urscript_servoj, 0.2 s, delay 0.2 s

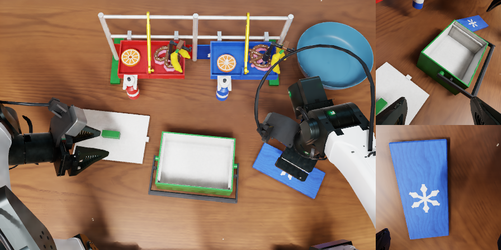R joints 14 82 57 -60 5 -46, 248 -210 107, 9 -6 -99, 84 -53 11, 88. L joints 28 90 59 -83 58 94, 241 223 177, 23 -83 -51, -84 -43 32, 54. Camera 28 32 901, 33 1 -94, 1 -100 -1
servoj([0.2527, 1.4321, 0.9990, -1.0542, 0.0788, -0.8035]) # right
rq_move(6) # right
servoj([0.4965, 1.5682, 1.0341, -1.4474, 1.0047, 1.6344]) # left
rq_move(101) # left

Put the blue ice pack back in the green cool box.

servoj([0.2216, 1.4416, 0.9175, -1.0241, 0.0160, -0.8902]) # right
rq_move(5) # right
rq_move(103) # left
